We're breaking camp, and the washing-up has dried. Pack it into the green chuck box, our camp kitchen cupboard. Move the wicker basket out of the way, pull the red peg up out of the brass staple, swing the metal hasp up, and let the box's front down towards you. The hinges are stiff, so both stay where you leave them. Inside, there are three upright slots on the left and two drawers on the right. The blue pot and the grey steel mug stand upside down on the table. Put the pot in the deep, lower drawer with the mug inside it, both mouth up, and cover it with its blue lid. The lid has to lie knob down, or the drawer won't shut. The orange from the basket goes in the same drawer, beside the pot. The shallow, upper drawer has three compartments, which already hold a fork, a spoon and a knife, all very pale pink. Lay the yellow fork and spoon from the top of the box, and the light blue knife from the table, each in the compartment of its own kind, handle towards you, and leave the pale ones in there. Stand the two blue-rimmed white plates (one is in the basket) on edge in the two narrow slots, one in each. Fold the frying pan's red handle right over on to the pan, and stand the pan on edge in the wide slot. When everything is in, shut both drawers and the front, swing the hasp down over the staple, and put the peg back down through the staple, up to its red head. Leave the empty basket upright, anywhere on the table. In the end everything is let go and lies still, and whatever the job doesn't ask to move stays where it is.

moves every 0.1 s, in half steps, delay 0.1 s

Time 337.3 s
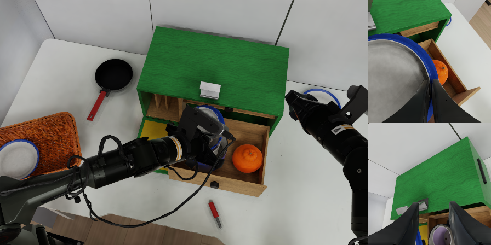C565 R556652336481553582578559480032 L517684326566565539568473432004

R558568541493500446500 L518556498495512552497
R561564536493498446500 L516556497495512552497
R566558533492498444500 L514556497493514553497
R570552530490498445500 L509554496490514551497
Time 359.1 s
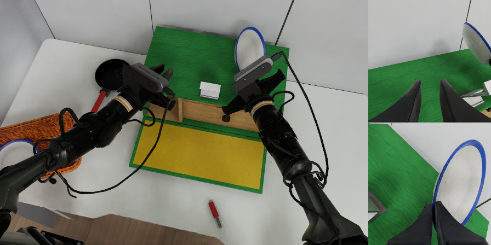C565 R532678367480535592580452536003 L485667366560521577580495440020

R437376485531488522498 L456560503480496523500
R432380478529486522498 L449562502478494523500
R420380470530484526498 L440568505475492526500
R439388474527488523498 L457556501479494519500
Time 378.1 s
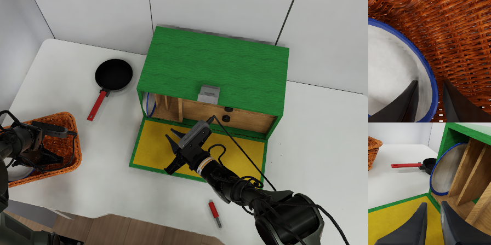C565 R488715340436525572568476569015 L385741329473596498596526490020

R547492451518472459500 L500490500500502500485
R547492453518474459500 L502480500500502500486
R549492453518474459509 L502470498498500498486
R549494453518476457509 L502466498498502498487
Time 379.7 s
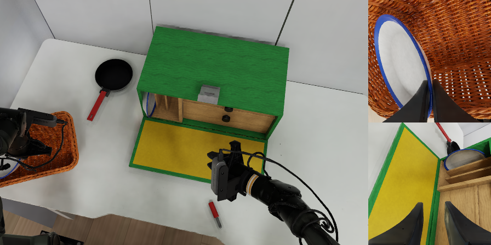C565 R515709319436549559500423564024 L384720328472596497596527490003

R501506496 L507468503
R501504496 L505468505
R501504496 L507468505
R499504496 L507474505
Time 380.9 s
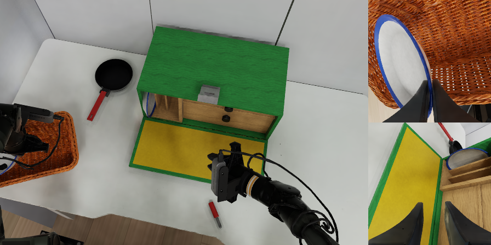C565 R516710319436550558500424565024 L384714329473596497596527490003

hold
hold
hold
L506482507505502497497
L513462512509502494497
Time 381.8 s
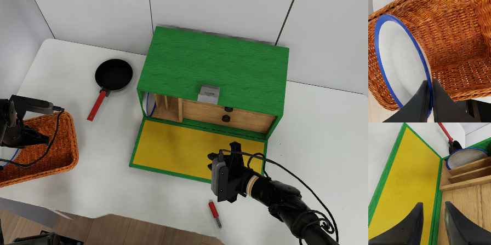C565 R516710319436550558500424565024 L389707333481598508597520490003

L547470566534506485497
L549472569532506485497
L552472573530504486497
L557472576530504486497
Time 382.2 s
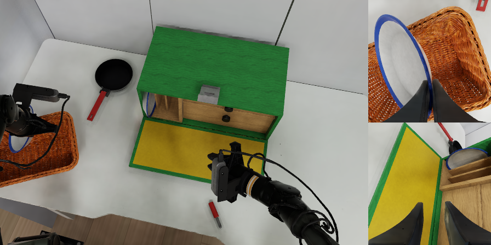C565 R516710319436550558500424565024 L397702342491597523599512489003

L541482559520502490497
L544490556518500490497
L552492561518498488497
L563490568521498485497
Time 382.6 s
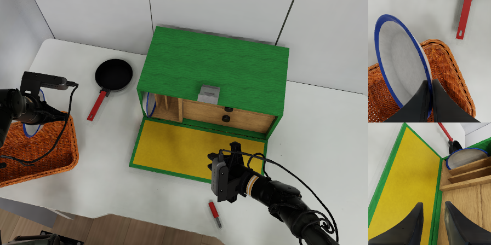C565 R516710319436550558500424565024 L406699352497594535599508487003

L549492557518498488497
L554496552518498488497
L562498550518496486497
L575500554521496483497
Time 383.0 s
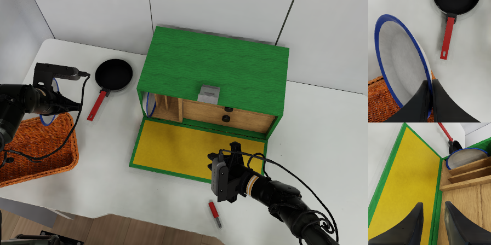C565 R516710319436550558500424565024 L414698358503591542599503486003

L557500545518496486497
L561502530519498484497
L571506516519498482497
L584510509520498479497
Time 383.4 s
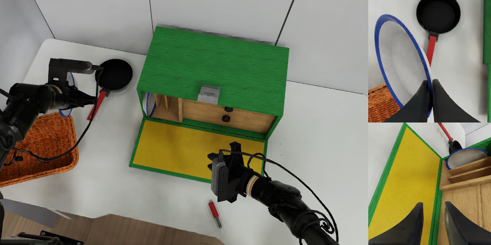C565 R516710319436550558500424565024 L425698364509586550599497486003

L583508485520500477497
L573502468520502477497
L566500455520502477497
L545498470515500485497
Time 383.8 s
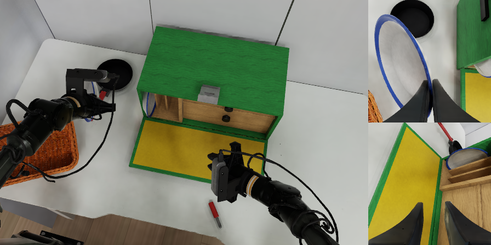C565 R516710319436550558500424565024 L439699360520580556598487485003

L537498462513502483497
L534498450513504483497
L539500435512506481497
L532500450510504481497
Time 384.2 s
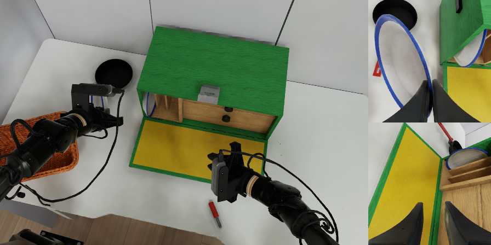C565 R516710319436550558500424565024 L446700351528575560596480481003

L528500447508504482497
L528500441508506482497
L534502428508508478497
L525502446506506482497
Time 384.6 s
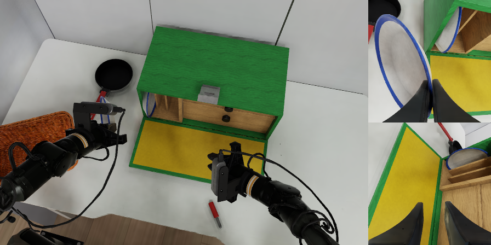C565 R516710319436550558500424565024 L451700339538569561592470477003

L525504446508510482497
L528504439510512480497
L532506428510516478497
L524504450506510482497
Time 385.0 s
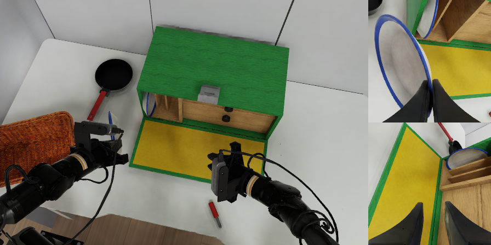C565 R516710319436550558500424565024 L455701329547565560588463470003

L529508453510514481497
L540512449516520478497
L534510458517518482497
L536510478521522485497
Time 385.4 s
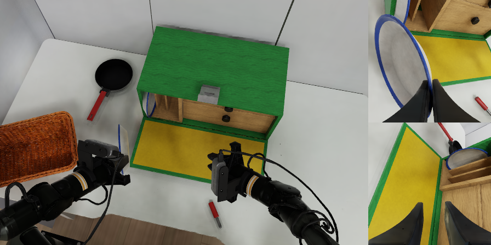C565 R516710319436550558500424565024 L460704320558557557581458459003

L540510494530524488497
L547518502537532492497
L545526511538534496497
L536528517536532495497
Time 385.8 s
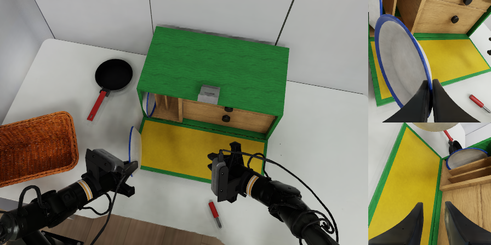C565 R516710319436550558500424565024 L466707319568546556573461443003

L532528514535532493497
L525520513527526490497
L520514516520520488497
L513504524512512489497
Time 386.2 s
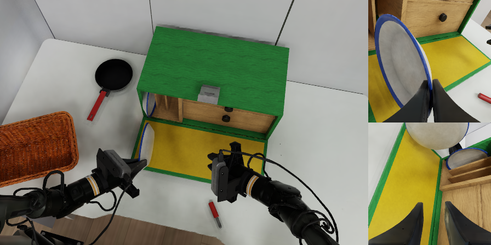C565 R516710319436550558500424565024 L471713322577537552562470428003

L512496530509508492497
L511490532505504493497
L508492521503502495497
L505496515
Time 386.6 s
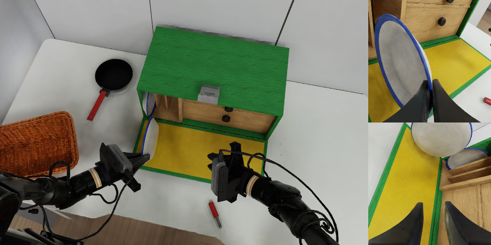C565 R516710319436550558500424565024 L473713327580533550559472424003

L505498513
L504498518
L504498518
L504500518
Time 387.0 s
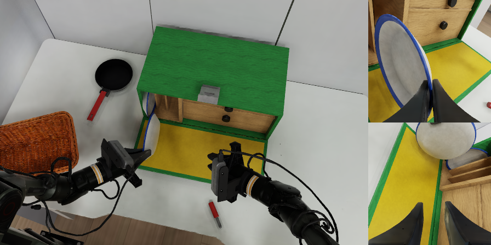C565 R516710319436550558500424565024 L473713330580532551559473424003

L503502516
L502502510
L501502504
hold
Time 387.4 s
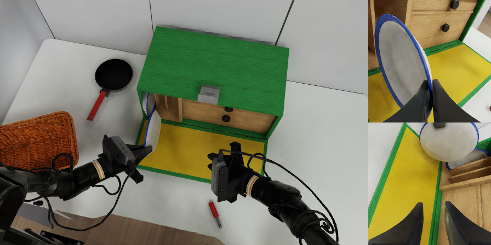C565 R516710319436550558500424565024 L474712332580532550559473424003

hold
hold
hold
hold
hold
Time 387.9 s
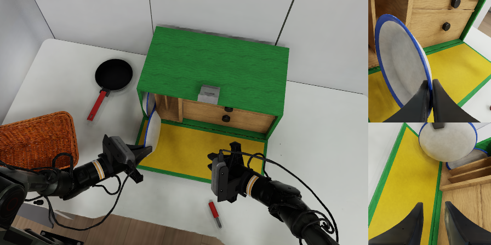C565 R516710319436550558500424565024 L474713332580533550559472424003

hold
L500496500
hold
hold
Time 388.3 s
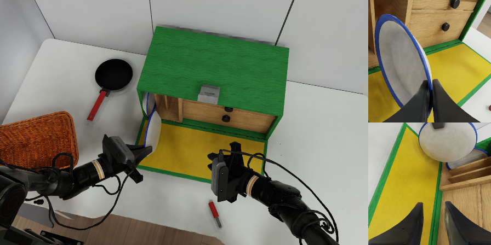C565 R516710319436550558500424565024 L474713332581532550558472424003

hold
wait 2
L501504504
L502508510
L504508511498500502497
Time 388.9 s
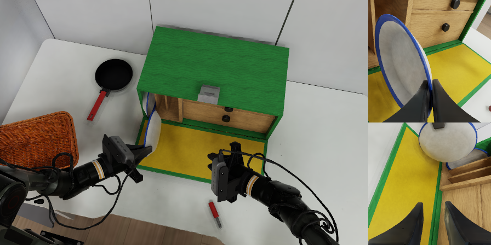C565 R516710319436550558500424565024 L474713332581532550558471424003

L505504515
L504502518
L501506516
L499508516
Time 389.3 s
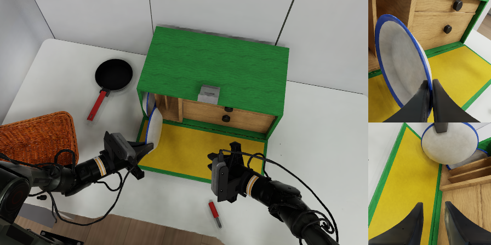C565 R516710319436550558500424565024 L475713335581531550558471424003

L499508516
L499506516
L499506516
L500506518
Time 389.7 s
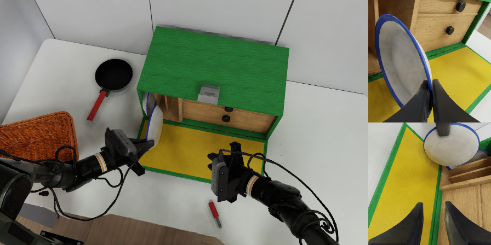C565 R516710319436550558500424565024 L475714337581531550558471424003

L500506518
L500506518
L500506518
L499506516
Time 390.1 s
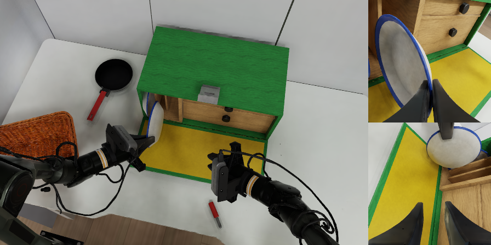C565 R516710319436550558500424565024 L475714340581531550558471424003

L499506516
L500504518
L497504517
L495506517
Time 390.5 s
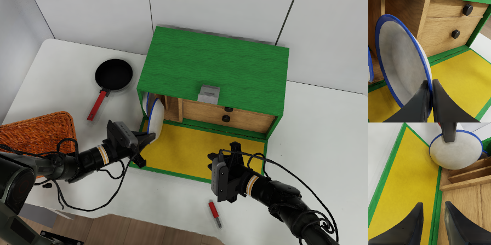C565 R516710319436550558500424565024 L476713342581531549558471424003

L495506517
L495506517
L495506517
L496506519
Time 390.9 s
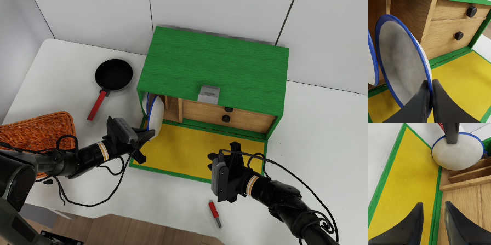C565 R516710319436550558500424565024 L475714345581531549558471424003

L495506517
L498504519
L498504519
L500504518
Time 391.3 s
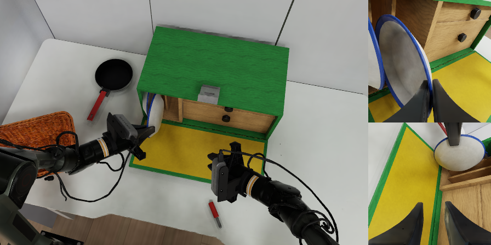C565 R516710319436550558500424565024 L475714347581531549558471424003

L500506518
L500506518
L499506516
L500504518
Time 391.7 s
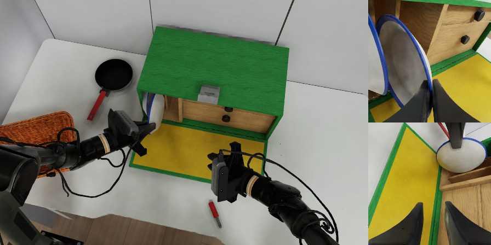C565 R516710319436550558500424565024 L476714350581531549558471424003

L500504518
L500504518
L500504518
L500504520
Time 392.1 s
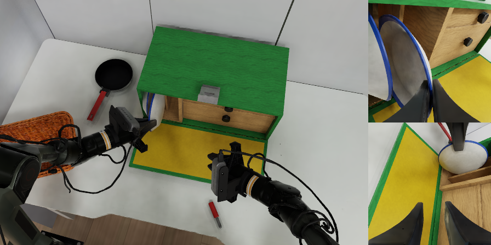C565 R516710319436550558500424565024 L476714353581531549558471424003

L500504518
L500504518
L500506520
L502504518
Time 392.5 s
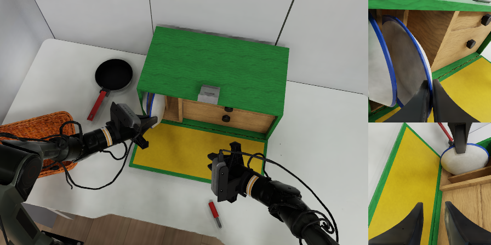C565 R516710319436550558500424565024 L477714355581532549558471424003

L502504518
L500504520
L500504518
L502504518
